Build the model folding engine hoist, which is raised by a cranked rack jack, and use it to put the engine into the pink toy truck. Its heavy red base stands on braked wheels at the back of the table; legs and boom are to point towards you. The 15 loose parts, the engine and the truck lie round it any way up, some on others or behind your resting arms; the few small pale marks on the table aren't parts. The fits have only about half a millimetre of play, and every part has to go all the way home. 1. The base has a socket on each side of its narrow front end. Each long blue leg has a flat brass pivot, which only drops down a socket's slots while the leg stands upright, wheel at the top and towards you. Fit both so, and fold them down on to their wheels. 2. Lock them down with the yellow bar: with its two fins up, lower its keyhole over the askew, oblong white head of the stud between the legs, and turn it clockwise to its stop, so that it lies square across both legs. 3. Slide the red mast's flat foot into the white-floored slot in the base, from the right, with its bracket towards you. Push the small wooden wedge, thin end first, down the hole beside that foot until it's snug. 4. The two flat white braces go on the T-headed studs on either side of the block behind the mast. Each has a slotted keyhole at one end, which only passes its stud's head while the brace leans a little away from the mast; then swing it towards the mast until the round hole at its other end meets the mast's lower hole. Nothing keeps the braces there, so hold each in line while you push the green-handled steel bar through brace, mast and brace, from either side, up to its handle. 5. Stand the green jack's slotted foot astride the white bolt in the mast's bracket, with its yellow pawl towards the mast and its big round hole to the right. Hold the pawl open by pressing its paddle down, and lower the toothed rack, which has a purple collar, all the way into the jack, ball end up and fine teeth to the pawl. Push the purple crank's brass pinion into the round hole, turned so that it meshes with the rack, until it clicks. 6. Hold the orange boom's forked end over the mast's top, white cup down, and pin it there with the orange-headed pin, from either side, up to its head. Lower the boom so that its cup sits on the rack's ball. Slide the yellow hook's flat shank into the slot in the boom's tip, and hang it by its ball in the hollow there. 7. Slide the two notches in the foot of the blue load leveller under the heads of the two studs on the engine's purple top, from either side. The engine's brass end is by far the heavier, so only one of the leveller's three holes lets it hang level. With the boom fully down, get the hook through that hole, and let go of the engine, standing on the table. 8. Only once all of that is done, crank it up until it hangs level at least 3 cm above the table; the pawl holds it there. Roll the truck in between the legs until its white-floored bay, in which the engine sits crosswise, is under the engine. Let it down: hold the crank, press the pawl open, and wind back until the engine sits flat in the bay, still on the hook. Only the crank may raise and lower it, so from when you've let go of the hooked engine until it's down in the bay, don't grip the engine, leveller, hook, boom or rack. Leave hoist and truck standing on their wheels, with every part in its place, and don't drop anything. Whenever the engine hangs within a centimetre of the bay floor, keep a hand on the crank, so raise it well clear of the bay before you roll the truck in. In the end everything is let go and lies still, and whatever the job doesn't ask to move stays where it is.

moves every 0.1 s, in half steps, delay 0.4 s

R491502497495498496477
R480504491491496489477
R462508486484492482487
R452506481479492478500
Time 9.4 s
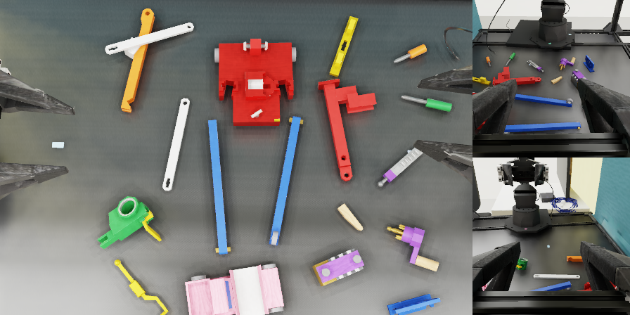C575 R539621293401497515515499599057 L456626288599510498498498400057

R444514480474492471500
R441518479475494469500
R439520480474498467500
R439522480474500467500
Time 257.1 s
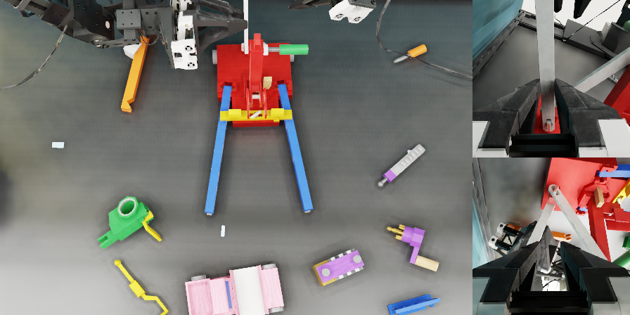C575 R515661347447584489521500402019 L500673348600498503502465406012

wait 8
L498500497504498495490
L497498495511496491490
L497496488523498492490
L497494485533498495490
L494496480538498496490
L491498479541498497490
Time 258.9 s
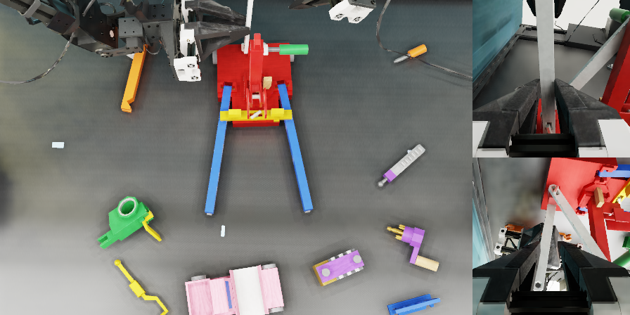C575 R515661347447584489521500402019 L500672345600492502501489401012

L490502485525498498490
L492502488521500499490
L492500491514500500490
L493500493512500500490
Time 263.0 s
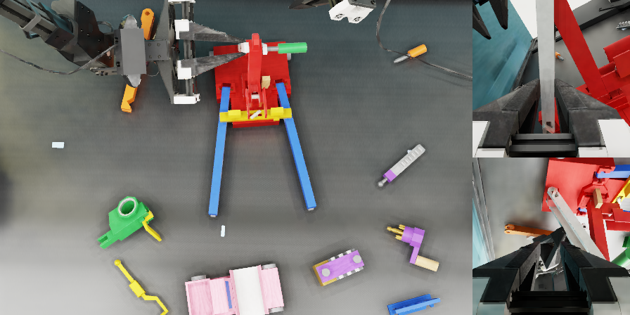C575 R515661347447584489521500402018 L499674337600492499502547412012

L502496499
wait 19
R515502490503494501481
R530500480507488503481
R539500472512480507493
R541498471514474510500
R535498473517470511500
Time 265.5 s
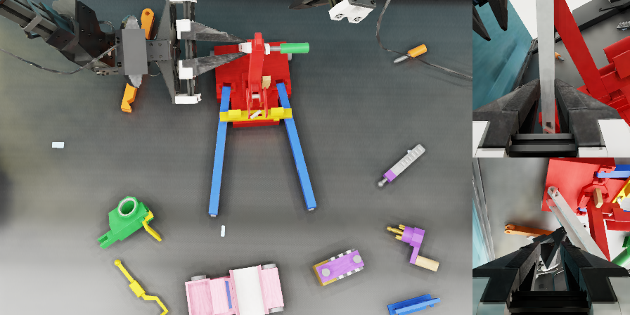C575 R515661347448584489521500402013 L500674337600492498502547412012

R530500473518468512500
R525502476520466513500
R520502480521466515500
R517502482521466515500
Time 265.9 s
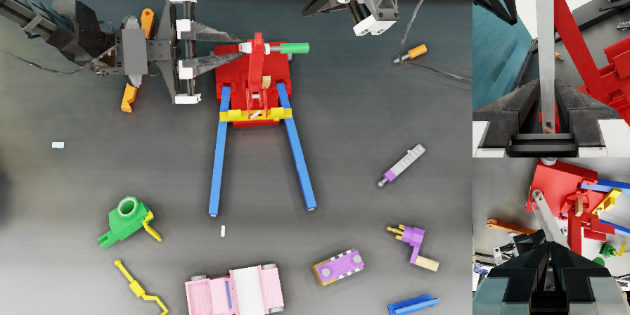C575 R520661342446583487536509407000 L500674337600492498502547412012

R515502486521468515500
R513502487521468515500
R511502488523468514500
R511502491524470515500
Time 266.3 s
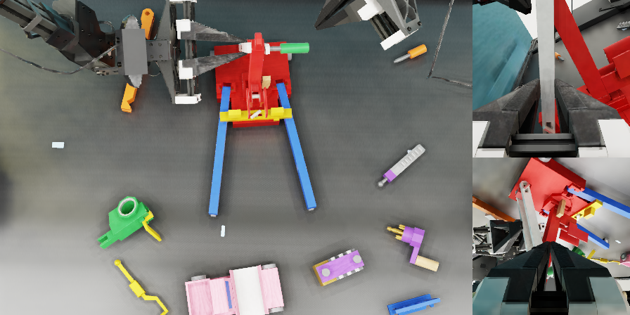C575 R524661337442580485555525420000 L500674337600492498502547412012

R508502490524470515500
R508504490524470515500
R507504493524470515500
R506502491525470517500
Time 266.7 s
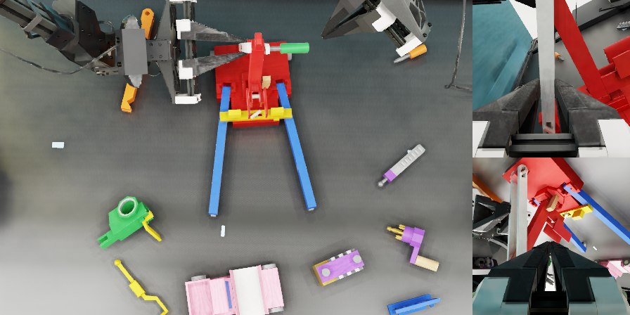C575 R525661335439577484568541439000 L500674337600492498502547412012

R505500492527472516500
R506502494527472516500
R504502495527472516500
R504502495529472515500
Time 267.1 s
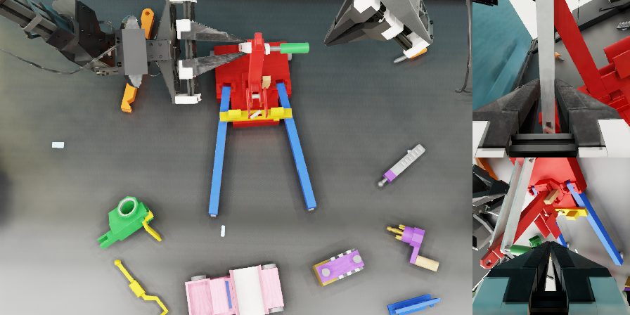C575 R526661333435574483574557463000 L500674337600492498502547412012

R503502498529474515500
R502502496529474515500
R503502498530474516500
R504500499530476516500
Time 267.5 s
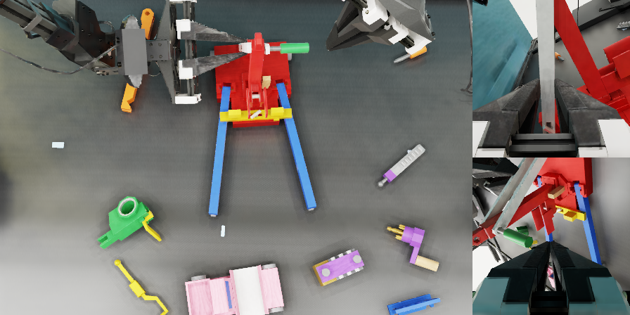C575 R526660331431570483572568490000 L500674337600492498502547412012

R504500499531476515500
R503502501530478514500
R503504498530476514500
R502502499531476515500
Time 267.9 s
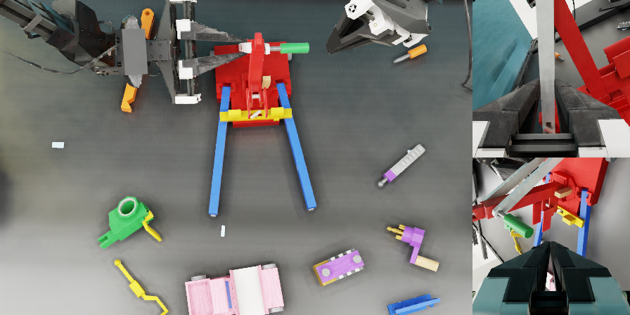C575 R525660330427567484565575517000 L500674337600492498502547412012

R502500499533478514500
R503502501533480514500
R503502501533478514500
R503502501532478513500
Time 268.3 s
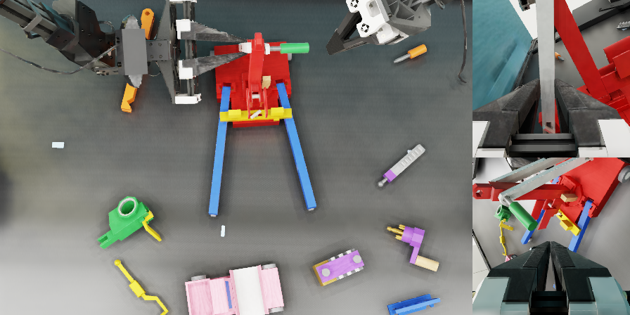C575 R525660329424563485553574543000 L500674337600492498502547412012

R504504499534480511500
R504502502535480513500
R504504502535480513500
R503504501534482511500
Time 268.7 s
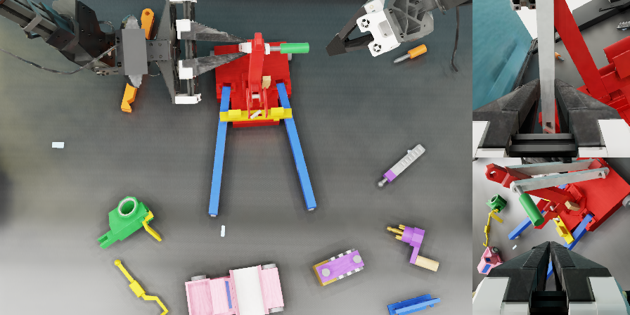C575 R525659329421560486538565566000 L500674337600492498502547412012

R506504501534482511500
R504504502535482510500
R503504501535482510500
R501504502535484510500
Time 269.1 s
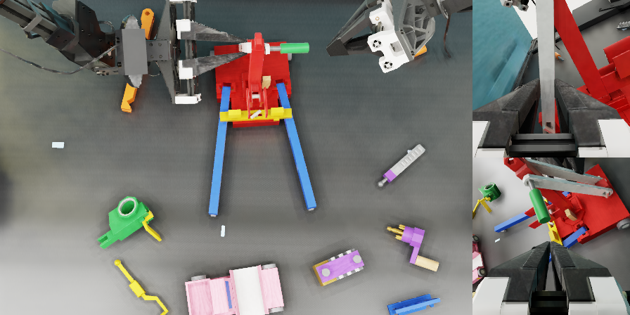C575 R525659329418556488522549584000 L500674337600492498502547412012

R500504500535484510500
R499506498534484509500
R497506499533484507500
R492506498519490504500
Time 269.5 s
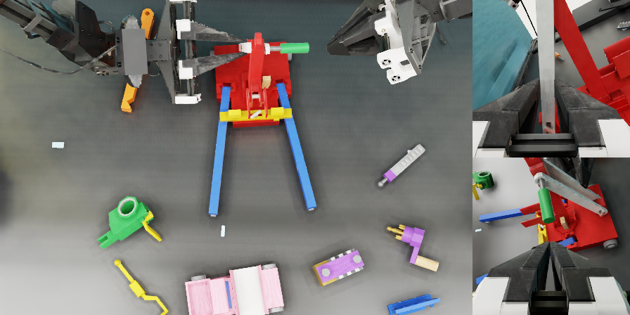C575 R525659329416553491507527596000 L500674337600492498502547412012

R487506494508496502500
R484506494503498501500
R482506495
R481508496501498502500
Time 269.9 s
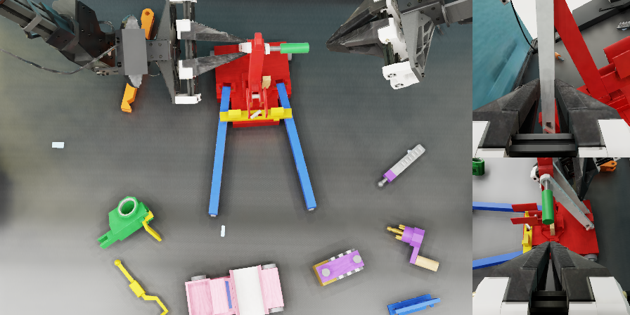C575 R525658330414550495496504600000 L500674337600492498502547412012

R483506499
R488502500
R492500503
R494502502
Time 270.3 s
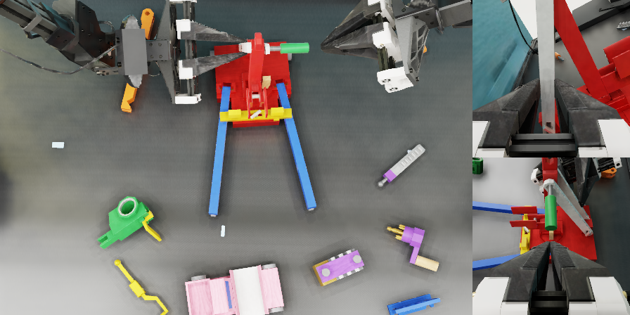C575 R523659329414550495495500600000 L500674337600492498502547412012

R492500503
R493502500
R496502501
hold
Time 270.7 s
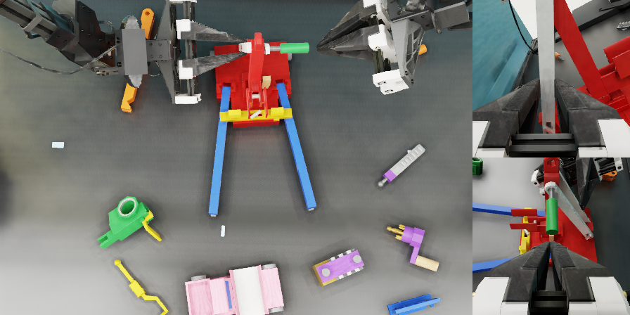C575 R522659329413550496494499600000 L500674337600492498502547412012

hold
hold
hold
hold
